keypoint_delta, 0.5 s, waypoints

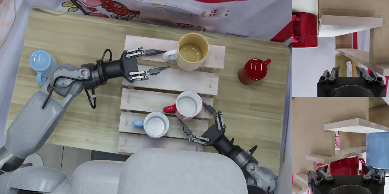R 139 1127 137, -68 1 73, -73 0 -68, 89. L 52 1005 270, 98 0 19, -19 0 98, 46. Camera 1320, 0 99 16, 100 0 0

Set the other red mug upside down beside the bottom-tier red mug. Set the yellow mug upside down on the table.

R483499518496497497503497503 L515500503502498495500498504
